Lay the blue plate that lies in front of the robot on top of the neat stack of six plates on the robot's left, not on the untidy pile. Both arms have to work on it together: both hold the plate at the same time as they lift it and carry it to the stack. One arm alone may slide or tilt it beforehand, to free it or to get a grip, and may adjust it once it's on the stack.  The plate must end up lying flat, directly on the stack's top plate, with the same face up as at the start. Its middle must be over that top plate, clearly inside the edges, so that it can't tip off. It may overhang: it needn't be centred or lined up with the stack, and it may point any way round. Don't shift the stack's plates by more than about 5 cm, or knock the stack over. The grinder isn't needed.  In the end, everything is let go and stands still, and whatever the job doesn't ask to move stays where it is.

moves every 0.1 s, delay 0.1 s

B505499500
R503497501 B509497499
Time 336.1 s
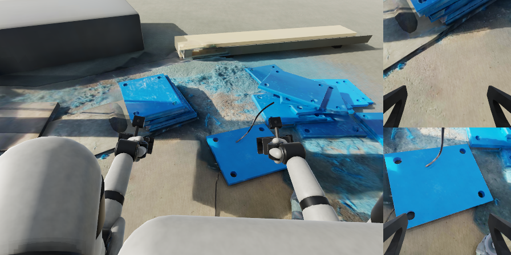C546 R588658380515567573598480497089e575605264 L445662380489569572598519496090e455605266

R503497501 B514496499
R502498501 B517494499
R502498501 B518494499
R502498501 B519493499
B519493499
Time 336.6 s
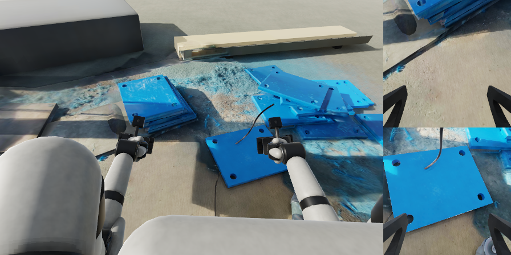C546 R586659383515567573598480498089e574606267 L444663383489569572598519497090e454606268

B519493499
B518493499
B518494499
B518494498
B518494498
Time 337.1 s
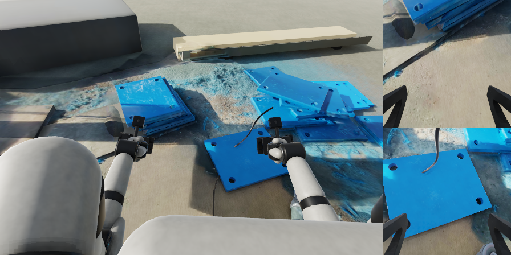C546 R591657383515567573598480498089e579604266 L449661382489569572598519496090e459604268

B518493499
B518493499
B518493499
B518494499
B518494498
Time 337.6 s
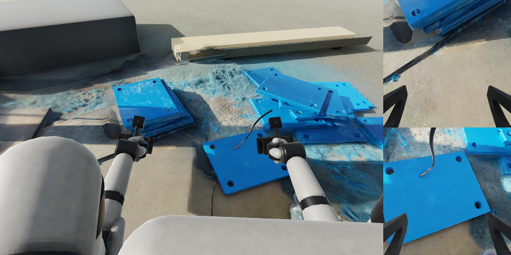C546 R590657384515567573598480498089e578604268 L448661384489569572598519496090e457604270

B518494498
B518493499
B519493499
B519493499
B519494498
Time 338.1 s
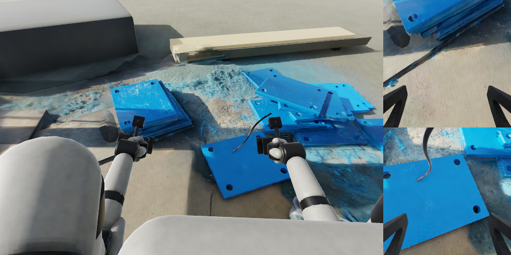C547 R589657383514567573598480499089e578604266 L447661381488569572598519498090e458604266

B518494498
B518494499
B518493499
B518493499
B518493499
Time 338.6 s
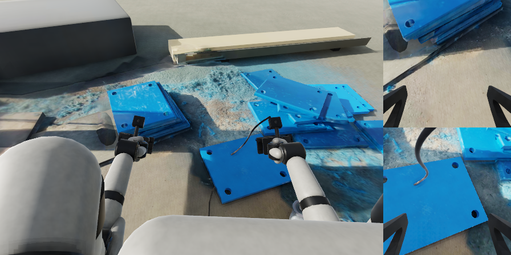C546 R588654383515567573598480497089e575601267 L446658383489569572598519496090e455601268

B518493498
B518494498
B518494499
B519494499
B519493499
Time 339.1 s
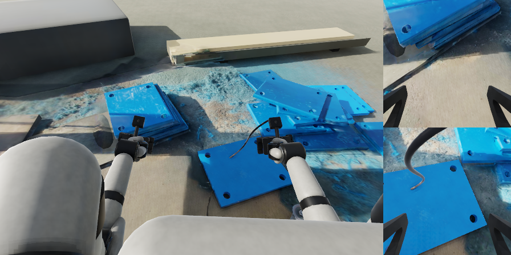C546 R589658381515567573598480497089e576605265 L447662381489569572598519496090e456605267

B519493498
B518493498
B518494499
B518494499
B518494499
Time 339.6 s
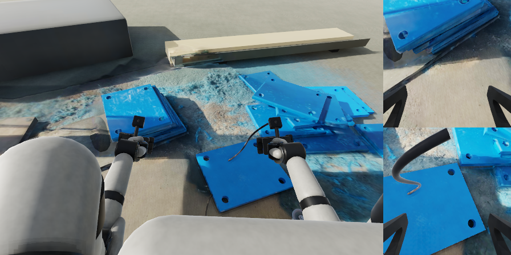C546 R584655378516567573598480496089e570601262 L442659380490569572598519495090e450601265

B518493499
B518493498
B518493498
B518494499
B518494499
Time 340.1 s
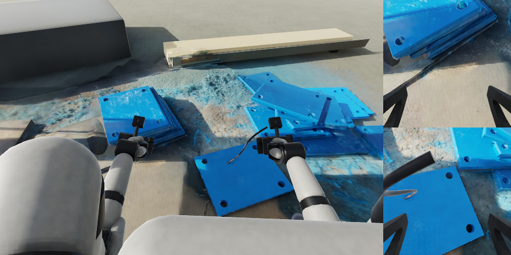C547 R588659381516567573598480496089e574606264 L446663383490569572598519495090e454606268

B519494499
B519493499
B519493499
B518493498
B518493498
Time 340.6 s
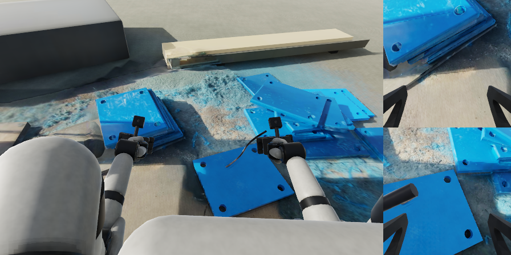C546 R592658382516567573598480497089e578604266 L449662383490569572598519495090e458605269

B518494499
B518494499
B518494499
B518494499
B518493498
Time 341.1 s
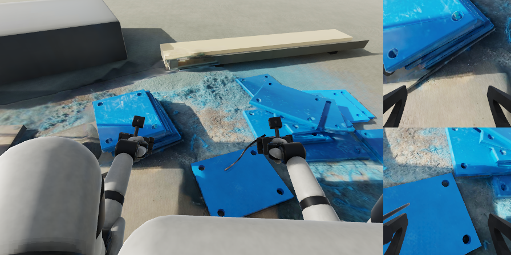C546 R588654383516567573598480497089e574600267 L446658384490569572598519495090e454601269

B518493498
B518493499
B518493499
B518494499
B519494499
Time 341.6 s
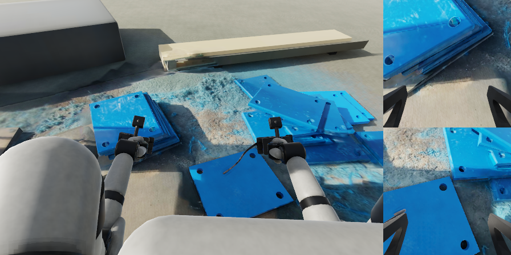C546 R589658384515567573598480498089e576604267 L446662383489569572598519497090e456604268

B519494498
B514495499
B509496499
hold
hold
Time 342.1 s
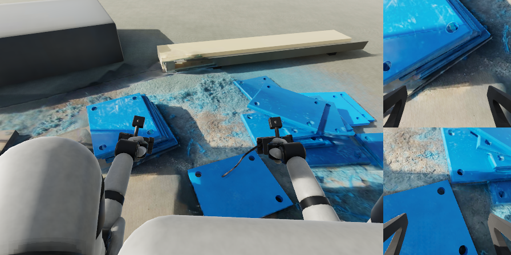C546 R590658381516567573598480497089e577605265 L448662382490569572598519496090e457605267

hold
hold
R503501494498499500460 L513500492498503500460
R506502488496498501460 L525501483496506501460
R508502486495498501460 L533503479495508501460
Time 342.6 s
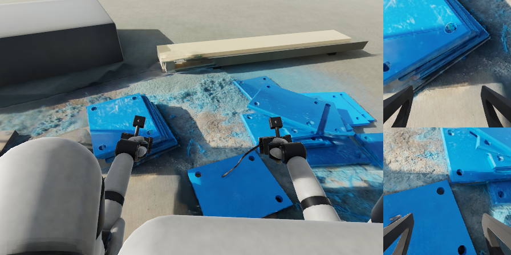C546 R591658380515567572598480498066e578605264 L451661381491569571598519493065e457605266

R509505483494498501460 L531506476494508501460
R509505483495498502461 L529504477494508501462
R509504484495498502476 L529502479495508501478
R510505484494498501500 L530503478495508501500
R508504484494498501500 L530504477494508502500
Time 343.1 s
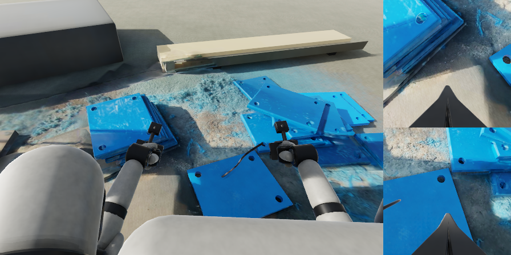C546 R595659373511574567598482503000e583604260 L467662370500575566596519478000e455607259

R509503485495498501500 L530503478494507502500
R509503485495498501500 L529502479495507501500e503502491
R509504484495498502500 L529501479496508501500
R508504484495498502500 L531503477495508501500
R509504484495498501500 L532503477494508501500
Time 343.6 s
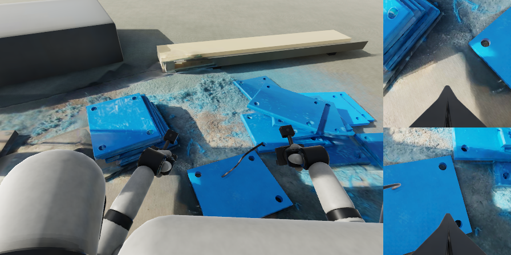C546 R598661366507579561598485508000e588603256 L481663359506581559591519464000e455607256

R508504484494498501500 L529502479494508501500
R508503484494498501500 L529501480495508501500
R508502484495498501500 L529500480495507501500
R509503484495498502500 L530499481496508501500
R508504484495498502500 L528498482496508502500
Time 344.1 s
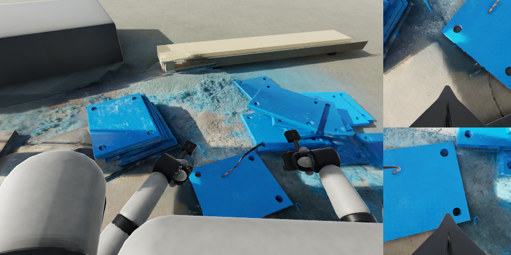C546 R602662359504584554598487513000e592601253 L497665347513587548585515450000e455607255

R509503484495498501500 L528498482496507502500
R507503484495498501500 L528499483496507502500
R508503484494498501500 L530498483496507501500
R508503484494498502500 L530498483496507501500
R508502484495498502500 L528500482496507502500
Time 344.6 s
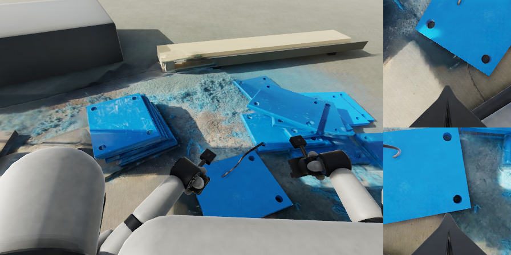C546 R605664352500588547598491517000e597599250 L512665337518591539577511438000e457607256

R509502484495498501500 L529500482496508502500
R507504483494498501500 L529500483496508502500
R508503484494498501500 L529499483496507501500
R508502485495498501500 L529499482496507501500
R508502485495498502500 L529499482496507501500
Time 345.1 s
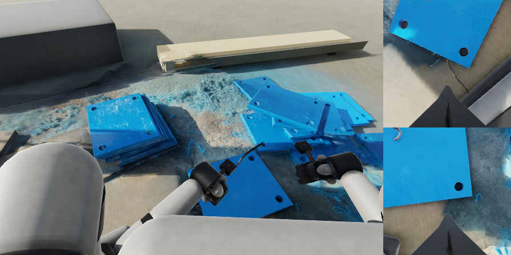C546 R609665345497592539598494521000e602596247 L527666326521594528568507427000e462607260

R508503483495498502500 L529500483496507502500
R508503484495498501500 L527499485497507502500
R505502489496499501500 L518498491498505501500
R502501492497499501500 L513498494499503501500
R503501492497499501500 L513500493498503501500
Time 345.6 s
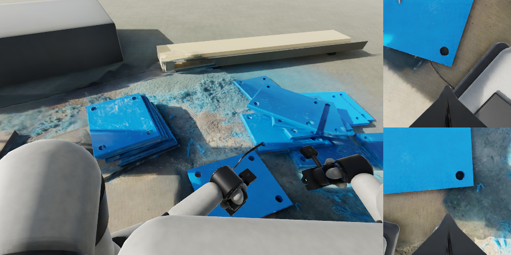C546 R612666339494594533597497525000e605593245 L539666318522596520560503420000e469607263

R504501491497499501500 L515500490498504501500
R503501492 L512499493499503501500
R503501494 L509498495499503500500
R501501495498500501500 L507499495
R500500496 L506500496499502501500
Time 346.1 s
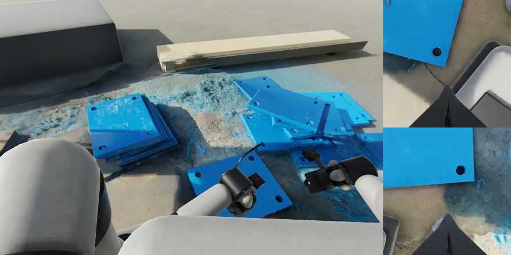C546 R614666336493595531597498526000e607591244 L544666314522596516556501417000e472607264

R501500496498499501500 L507500494
R501501495 L508499495498502500500
R501500496 L507499496
R500501497 L504500496
R500500498 L502500497
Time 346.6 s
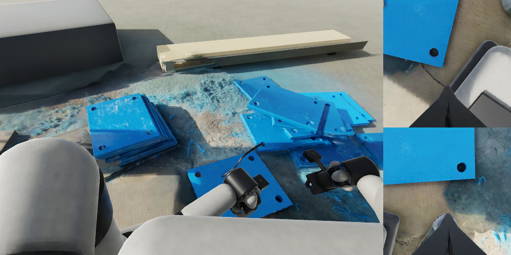C546 R615667334493596529596499526000e608591244 L547666313522596515554501416000e474607265

L501500498
L501500497
L501500497
L501500498
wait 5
R500507500e500507501 L500507500e499506501
R500514500e500514501 L500514500e499513501
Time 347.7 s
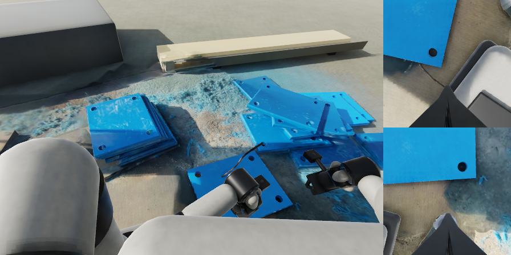C546 R615667334492596529596500526000e608591244 L547666312522597514554500416000e474607265

R500520499e500520501 L499520500e499519501
R499523499e500522501 L498522502e500522500
R500523499e500522501 L499522503e500522500
R500523500e500523502 L499522503e500522500
R501523500e500523502 L499522501e500522500
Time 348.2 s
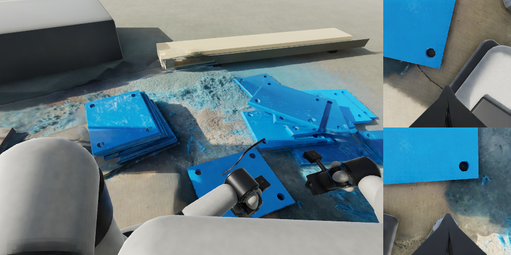C546 R611668334492596528597500525000e604592244 L544668312522597513553499415000e470608266

R500523500e500523502 L500522501e500523500
R500523500e500523502 L500522501e500523500
R500523500e500523502 L499522501e500523500
R500523500e500523502 L499522501e500522500
R500523500e499523502 L499522501e500522501
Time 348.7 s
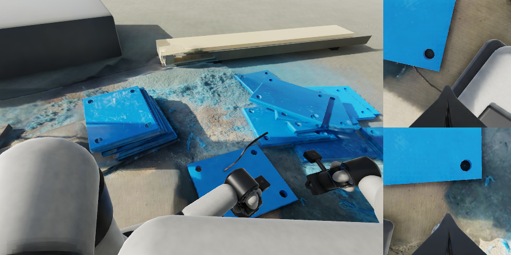C546 R613668334492596528597501526000e606592244 L546668312522597513553499415000e472609266

R500523500e500523502 L500522501e500522501
R501523500e500523502 L500522502e500522500
R500523500e499523502 L499522502e500522500
R501523500e499523502 L499522502e500522500
R501523501e500523502 L499522502e500523500
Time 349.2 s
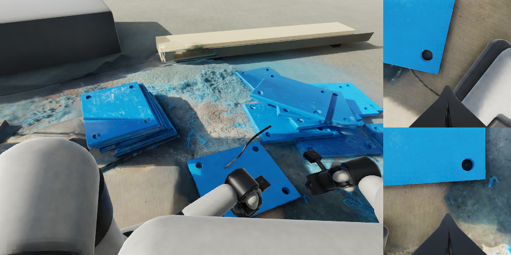C546 R611667334492596528596501526000e604591244 L544667312522597513554499416000e471607265

R500523500e500523502 L499522502e500523500
R501523500e499523502 L499522501e500523500
R501523500e499523502 L499522501e500522501
R501523500e499523502 L499522501e500522501
R500523500e499523502 L500522501e500522500
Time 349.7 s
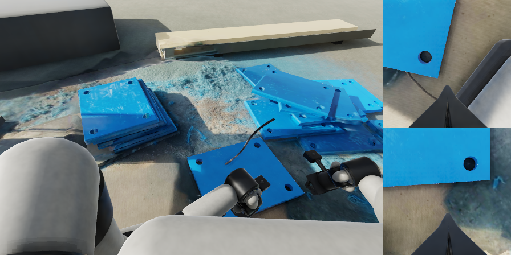C546 R614668331492596528597501525000e606592241 L547668310522597513552499415000e473608264

R500523500e500523502 L500522502e500523500
R500523500e500523502 L500522502e500523500
R501523500e499523502 L499522501e500523500
R501523500e499523502 L499522501e500522500
R501523500e499523502 L499522501e500522500
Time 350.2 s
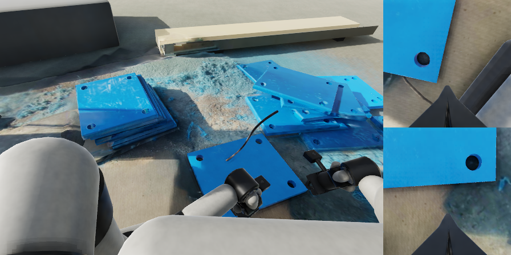C546 R613666336492596528596501526000e607590246 L546666314522597513554500416000e473606267

R500523500e499523502 L500522501e500522501
R501523500e500523502 L500522502e500523501
R501524500e500523502 L500522501e500523500
R501523501e499523502 L499522502e500523500
R501523500e499523502 L499522502e500522500
